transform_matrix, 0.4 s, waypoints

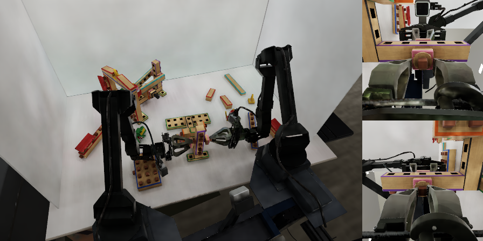R 193 -111 129, 23 97 0, -1 0 -100, 12. L 205 -13 127, -21 -98 1, 0 1 100, 30. Camera -220 190 828, 60 -24 -76, -38 -92 -1
right matrix: 0.974 -0.014 0.228 0.193 -0.228 0.003 0.974 -0.111 -0.014 -1.000 -0.001 0.129; gripper: 0.012
left matrix: 0.977 0.002 -0.215 0.205 -0.215 0.006 -0.977 -0.013 0.000 1.000 0.006 0.127; gripper: 0.030

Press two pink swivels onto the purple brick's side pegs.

right matrix: 0.973 -0.007 0.231 0.190 -0.230 0.007 0.973 -0.110 -0.008 -1.000 0.006 0.125; gripper: 0.000
left matrix: 0.977 0.000 -0.214 0.200 -0.214 0.008 -0.977 -0.013 0.002 1.000 0.007 0.130; gripper: 0.000
